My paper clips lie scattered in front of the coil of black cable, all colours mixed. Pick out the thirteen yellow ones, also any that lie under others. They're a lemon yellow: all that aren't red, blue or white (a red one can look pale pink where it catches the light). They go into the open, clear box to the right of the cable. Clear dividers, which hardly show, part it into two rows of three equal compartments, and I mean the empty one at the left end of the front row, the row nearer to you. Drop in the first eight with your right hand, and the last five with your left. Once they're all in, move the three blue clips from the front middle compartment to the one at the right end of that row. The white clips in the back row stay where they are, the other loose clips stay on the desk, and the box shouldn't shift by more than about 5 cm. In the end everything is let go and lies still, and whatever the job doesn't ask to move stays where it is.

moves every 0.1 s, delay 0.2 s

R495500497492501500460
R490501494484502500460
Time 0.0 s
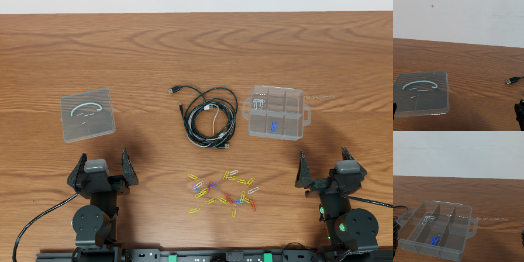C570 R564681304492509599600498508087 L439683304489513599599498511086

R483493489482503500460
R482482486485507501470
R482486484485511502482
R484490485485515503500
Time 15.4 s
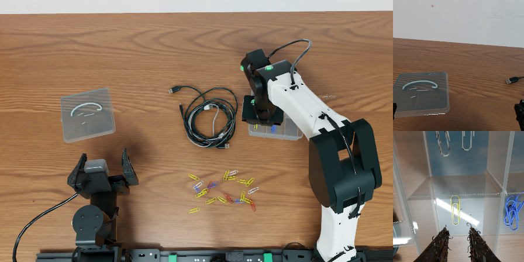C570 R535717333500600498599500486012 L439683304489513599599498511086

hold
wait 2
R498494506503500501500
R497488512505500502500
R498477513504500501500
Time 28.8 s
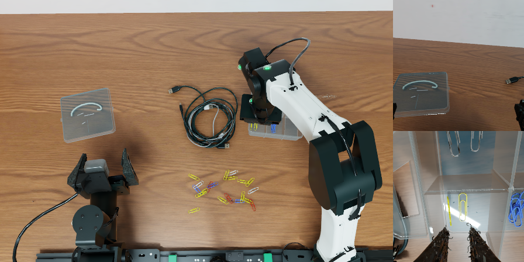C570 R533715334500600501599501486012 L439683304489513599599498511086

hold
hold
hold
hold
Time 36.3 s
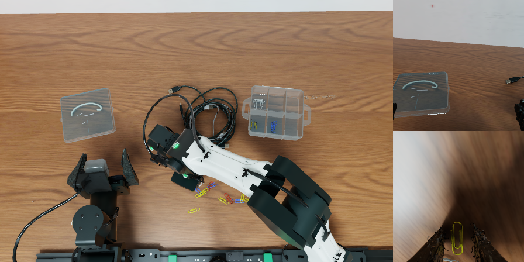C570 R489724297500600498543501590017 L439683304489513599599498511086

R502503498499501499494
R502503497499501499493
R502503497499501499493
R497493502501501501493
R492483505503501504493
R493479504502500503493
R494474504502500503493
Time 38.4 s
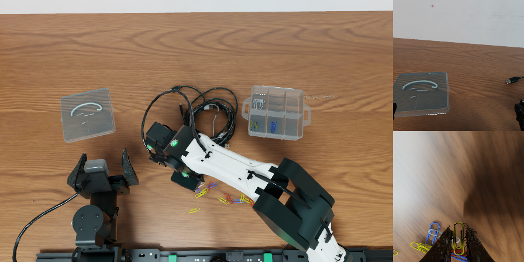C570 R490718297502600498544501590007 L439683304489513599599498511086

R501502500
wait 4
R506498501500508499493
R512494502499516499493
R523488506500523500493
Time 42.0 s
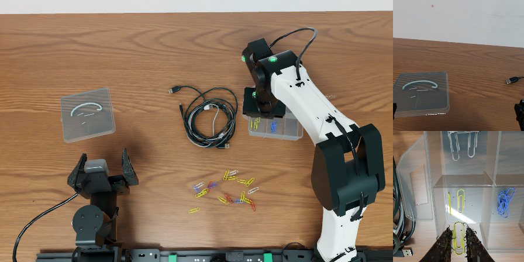C570 R534709336499600502599502489007 L439683304489513599599498511086

R506527494495502498493
R506528495496502498493
R507527493495502498493
R507526492494502497493
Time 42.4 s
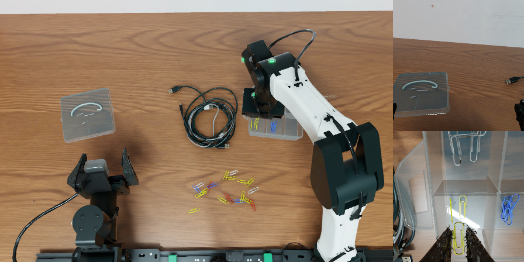C570 R534711336498600503599502488007 L439683304489513599599498511086

R507524491494502497514
R507523492494502498505
R507522492495502498500
R507521492495502498500
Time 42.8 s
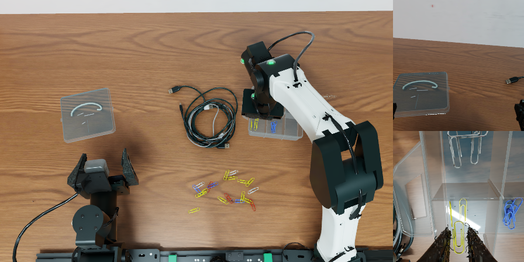C570 R534712337498600503599502488012 L439683304489513599599498511086

R507521492494502497500
R506517494495501498500
R505510496497501499500
R503504498
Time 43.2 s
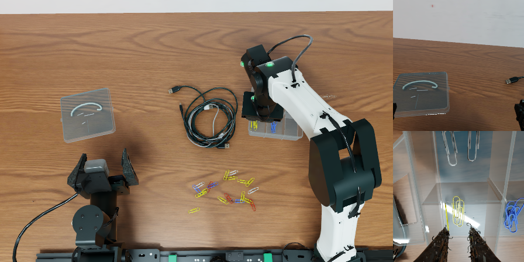C570 R534715336499600500599501487012 L439683304489513599599498511086

hold
hold
hold
hold
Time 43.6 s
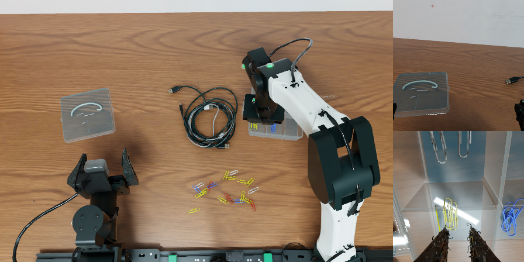C570 R535718335500600498599500486012 L439683304489513599599498511086

R498493504503500500500
R497487509505500501500
R497477508504500501500
R497468508504500501500
R496459510505500502500
R495456511506500502500
R494461500506505502500
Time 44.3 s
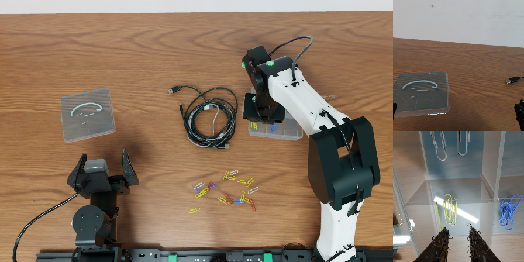C570 R535715334500600496599499486012 L439683304489513599599498511086

R493466489507511502500
R492474474506514502500
R492483462504515501500
R489490461503513501500
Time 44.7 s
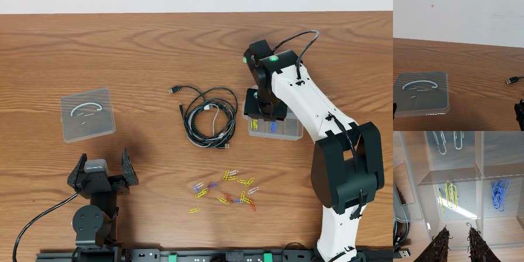C570 R536709332500600497598499480012 L439683304489513599599498511086

R489495461503513501506
R490498461503514501506
R491498461503514501500
R491501462503514501500
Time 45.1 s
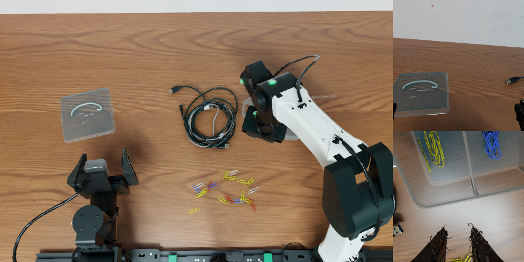C570 R534710319500600497594499467016 L439683304489513599599498511086

R491504465503514501500
R492505468502513501500
R494501478502510501500
R494500484503510501500
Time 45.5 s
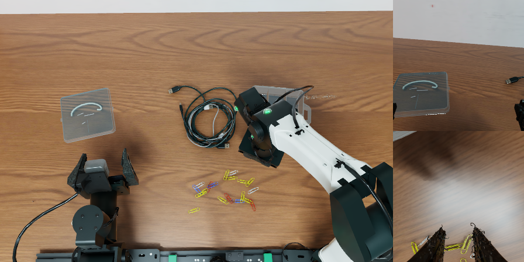C570 R532714306501600497589498454017 L439683304489513599599498511086

R493500487504509502500
R493501486503508501500
R494500488502507501500
R494499491503506501500
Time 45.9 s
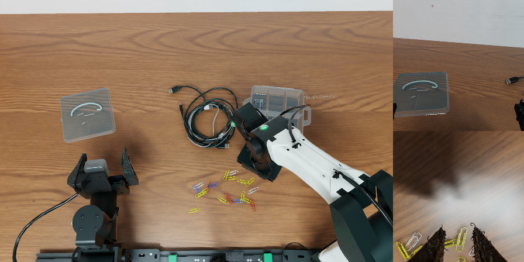C570 R532717300501600497584497445017 L439683304489513599599498511086

R495496495503504502500
R495495496503505502500
R495496496503506502500
R494498495503507502500
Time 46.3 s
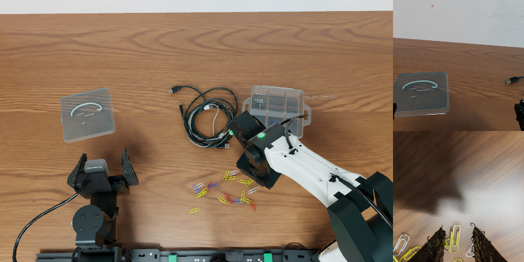C570 R532720297502600496580496440017 L439683304489513599599498511086

R494498494502507502500
R494496496502506502500
R494494498503503502500
R494493499503501502500
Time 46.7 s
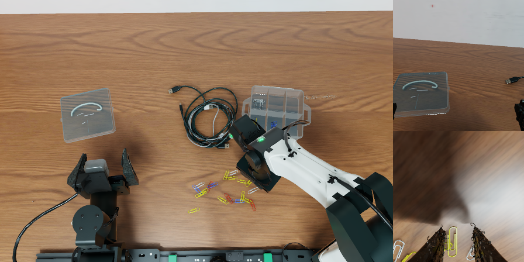C570 R532721295502600496575496435017 L439683304489513599599498511086

R494493499503500501500
R495492500503499501500
R495492500503499502500
R497493501
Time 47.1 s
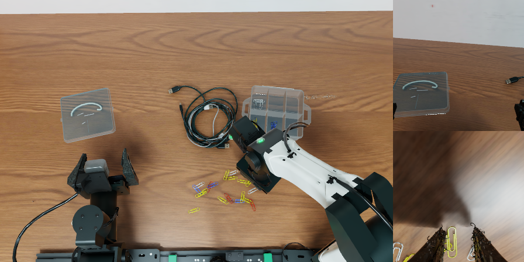C570 R531722295501600496573496431017 L439683304489513599599498511086

R498496500
hold
hold
hold
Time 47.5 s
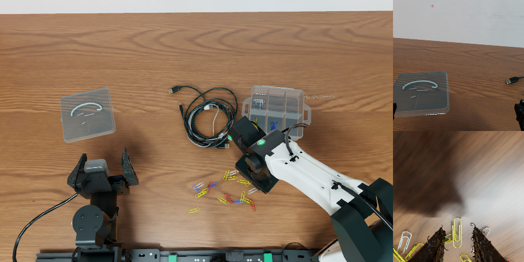C570 R530720295500600498573499432017 L439683304489513599599498511086

hold
R500504500
R499507500
R499508500
R500509499
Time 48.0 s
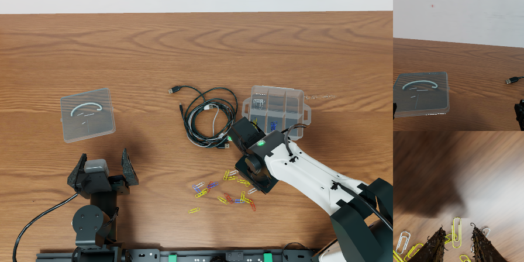C570 R530720295499600499573500432017 L439683304489513599599498511086

R501511499
R501513498
R501514498498500498500
R502512497497500497500
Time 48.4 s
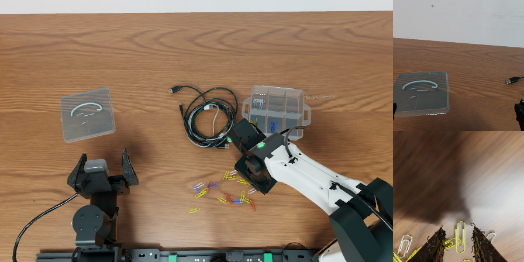C570 R529722295498600501573502432017 L439683304489513599599498511086

R503510497497500497500
R503508498497500498500
R503507498498500498500
R503507498498500498500
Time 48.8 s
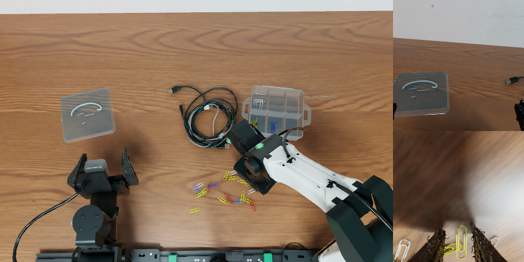C570 R529723295498600500573502432017 L439683304489513599599498511086

R503507498498500498500
R502506499
R501504500
R501502500
R501502500
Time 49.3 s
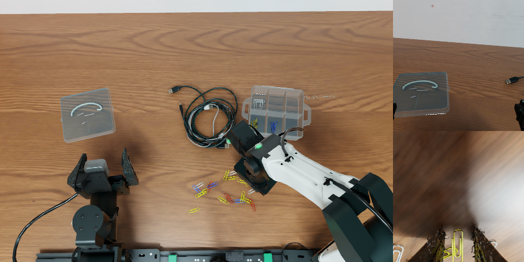C570 R530724295499600499573500432017 L439683304489513599599498511086

R501502500
R501502500
R501502500499500499482
R501502500499500499482
R502502499499500499493
R501502500499500499493
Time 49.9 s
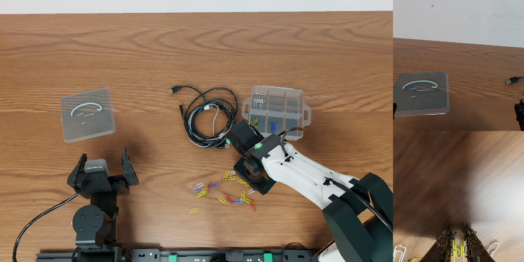C570 R529724295499600499573500432007 L439683304489513599599498511086

R502502499499501499493
R498493505501501500493
R494484511504500502493
R493480511504500502493
R494475510503500502493
R496473508503500502493
R497473506503500502493
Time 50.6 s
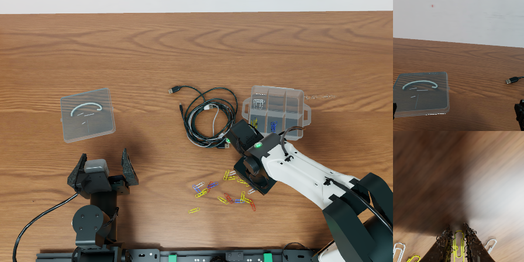C570 R530723295500600498573499432007 L439683304489513599599498511086

R496476506504500502493
R496481508504501502493
R495484509504501503493
R494485510505500503493
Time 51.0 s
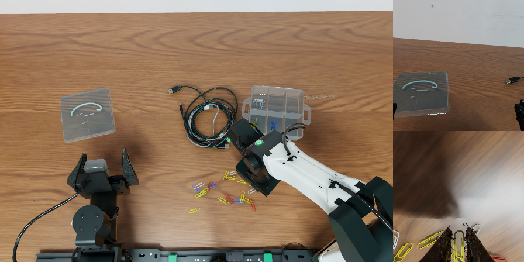C570 R531720293502600495573495432007 L439683304489513599599498511086

R493485511505500503493
R494485511505500503493
R493485511505500503493
R494485510505500503493
R495487509505500503493
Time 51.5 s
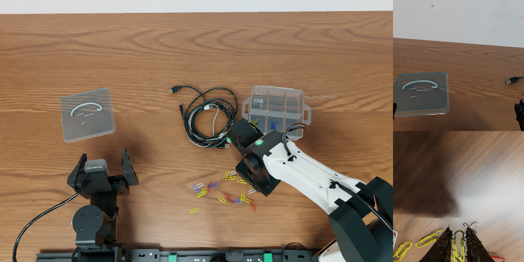C570 R531720293502600495573495432007 L439683304489513599599498511086

R497492505503500502493
R499497503
hold
hold
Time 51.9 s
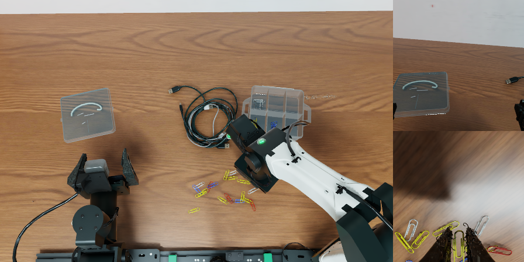C570 R529716295499600499573500432007 L439683304489513599599498511086

hold
R501493507500495500493
R502487514500489500493
R503484528500484500493
R506485536500483500493
R507491535499483499493
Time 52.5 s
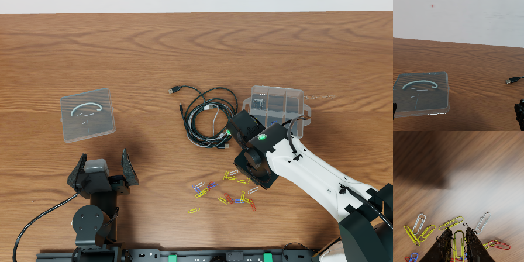C570 R529712298499600499576500435007 L439683304489513599599498511086

R507496535498483498493
R507498537498483498493
R507499540498483499493
R509502541498483499493
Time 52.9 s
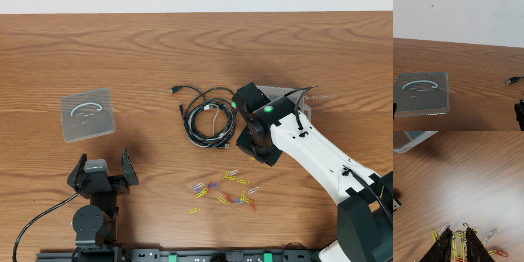C570 R530706310499600501584501446007 L439683304489513599599498511086

R508504540498483499493
R507506535497484499493
R506508523497487499493
R505510520498487499493
